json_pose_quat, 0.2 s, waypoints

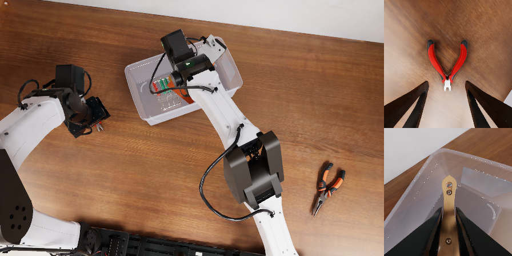R 538 22 73, 60 -18 -78, -48 -86 -18, 25. L 329 328 35, 13 10 -99, 69 -73 1, 67. Camera 148 -3 750, 27 4 -96, 15 -99 0
{"right": {"position": [0.538, 0.022, 0.073], "rotation": [0.001, 0.905, -0.268, 0.330], "gripper": 0.025}, "left": {"position": [0.329, 0.328, 0.035], "rotation": [0.025, -0.925, -0.370, -0.079], "gripper": 0.067}}

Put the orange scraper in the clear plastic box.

{"right": {"position": [0.546, 0.026, 0.051], "rotation": [0.002, 0.907, -0.271, 0.322], "gripper": 0.000}, "left": {"position": [0.332, 0.329, 0.016], "rotation": [0.028, -0.928, -0.367, -0.057]}}
